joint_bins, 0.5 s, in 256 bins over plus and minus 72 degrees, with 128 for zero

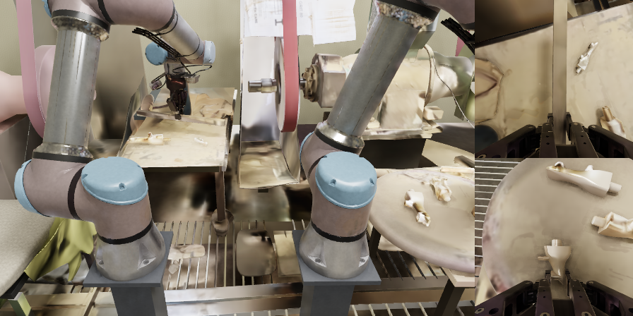R joints 0 -72 115 -121 -91 -5, 128 -687 22, -2 21 -98, 99 11 0, 23. L joints 78 -58 86 -118 -90 -84, 685 217 79, 0 0 -100, -95 30 0, 21. Camera -564 -15 565, 88 0 -48, 0 -100 -1

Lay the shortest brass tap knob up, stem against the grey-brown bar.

128 128 128 128 128 128 0 128 135 128 122 128 123 1
